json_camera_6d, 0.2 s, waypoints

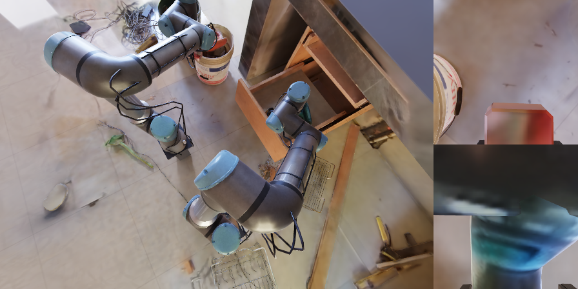R 383 -146 945, 28 14 95, -38 -89 25, 69. L -123 -496 992, -1 27 96, -38 89 -25, 48. Camera 1309, 1 -27 -96
{"right": {"position": [0.383, -0.146, 0.945], "rotation": [-0.882, 0.430, 0.194, -0.381, -0.891, 0.246], "gripper": 0.069}, "left": {"position": [-0.123, -0.496, 0.992], "rotation": [0.923, 0.374, -0.091, -0.384, 0.888, -0.253], "gripper": 0.048}}

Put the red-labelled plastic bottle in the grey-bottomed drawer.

{"right": {"position": [0.382, -0.145, 0.948], "rotation": [-0.881, 0.431, 0.193, -0.382, -0.891, 0.247], "gripper": 0.028}, "left": {"position": [-0.018, -0.485, 0.965], "rotation": [0.772, 0.615, -0.161, -0.636, 0.741, -0.216], "gripper": 0.008}}
